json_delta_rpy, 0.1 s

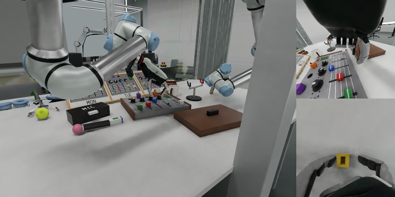R 447 -695 21, 35 13 -93, 36 -93 0, 44, tips 28 102 207, 30 159 208, 11 102 144, -14 105 142, -31 108 141. L 325 27 140, 0 0 -100, -20 -98 0, 45, tips -31 93 213, -33 151 214, -14 98 148, 10 103 143, 26 109 141. Camera -361 557 398, 78 -54 -31, -57 -82 0

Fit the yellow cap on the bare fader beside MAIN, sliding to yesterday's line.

{"right": {"position": {"x": -0.1, "y": 0.1, "z": -1.3}, "grip": 0.55}, "left": {"grip": 0.54}}
